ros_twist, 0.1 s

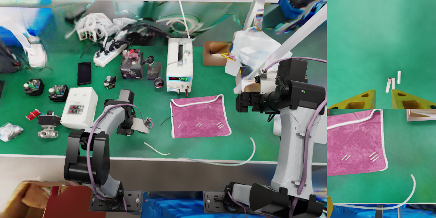R 277 -275 308, 46 0 -89, -1 -100 -1, 94. L 298 197 55, 14 -1 -99, -98 12 -14, 14. Camera -86 35 887, 51 1 -86, 1 -100 0

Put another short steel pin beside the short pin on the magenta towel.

right_twist: {linear: {x: 0.000, y: 0.000, z: 0.000}, angular: {x: 0.00, y: 0.00, z: 0.00}}
right_gripper: {position: 0.094}
left_twist: {linear: {x: -0.035, y: 0.012, z: -0.109}, angular: {x: 0.05, y: 0.41, z: -0.04}}
left_gripper: {position: 0.015}
